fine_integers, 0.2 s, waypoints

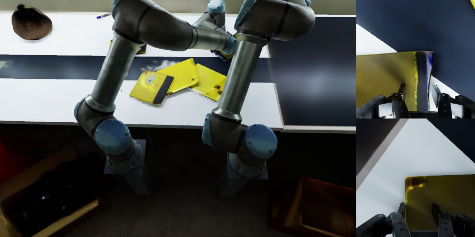R 747 -341 17, -13 18 -98, -57 80 22, 49. L 634 -173 18, 12 -18 -98, -54 81 -22, 49. Camera -338 1 970, 49 3 -87, 4 -100 -2
74658,-34093,1726,9296,-29127,-3230,4885,63414,-17275,1754,-8835,29329,-3217,4896

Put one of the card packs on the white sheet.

74582,-33854,2160,9310,-29088,-3314,4821,63511,-17455,2211,-8816,29309,-3302,4860
